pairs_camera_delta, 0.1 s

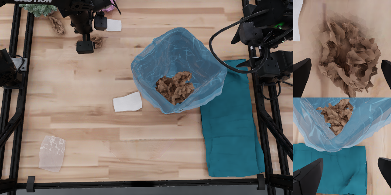R 243 -118 649, -43 26 86, -11 -96 24, 64. L -214 -216 898, -2 26 97, 9 96 -26, 78. Camera 875, 1 -24 -97

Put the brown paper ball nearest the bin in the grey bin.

R: rotation rx=+0.0 ry=+0.0 rz=+0.1 grip=-1 | L: position x=+1 y=+8 z=+35 rotation rx=+0.4 ry=+0.6 rz=+0.8 grip=+1
